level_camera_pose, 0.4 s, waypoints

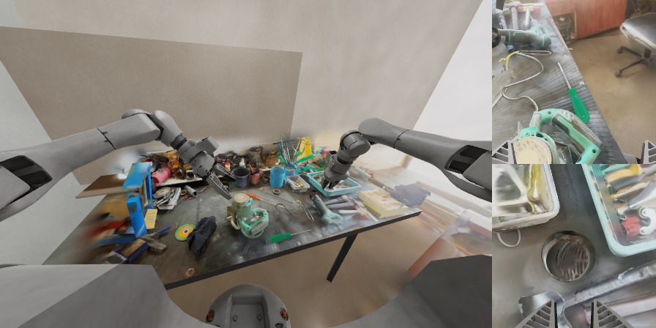R 455 470 646, 14 91 40, 99 -14 -3, 29. L -57 342 464, 69 72 -6, -8 0 -100, 105. Base. Camera 631, 0 45 89, 100 -1 0
R614618412514591540599486497029 L486586366569572494492500400105 B500500500

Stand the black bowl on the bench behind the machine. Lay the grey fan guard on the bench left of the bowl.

R614618412514590540599486497030 L486586366569572494492498400106 B517510495
